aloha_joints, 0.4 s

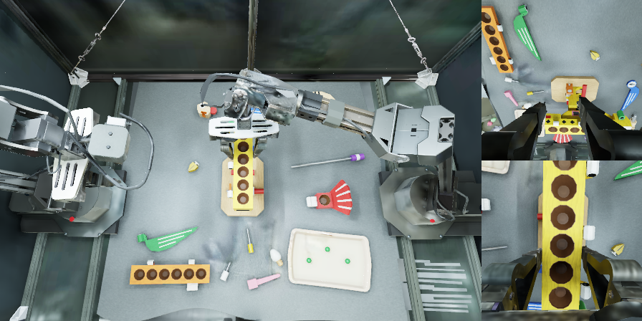R joints -18 34 -38 14 98 73, 86 27 180, -24 -1 -97, -3 100 0, 46. L joints 0 -39 18 0 92 -1, 4 272 315, -1 -31 -95, 100 1 -1, 32. Camera -146 29 828, 32 1 -95, 1 -100 0
[0.000, -0.674, 0.321, -0.004, 1.601, -0.022, 0.53, -0.307, 0.592, -0.668, 0.248, 1.711, 1.281, 0.77]

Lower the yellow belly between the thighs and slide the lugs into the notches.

[-0.003, -0.672, 0.322, -0.003, 1.601, -0.021, 0.54, -0.308, 0.590, -0.618, 0.246, 1.666, 1.270, 0.00]
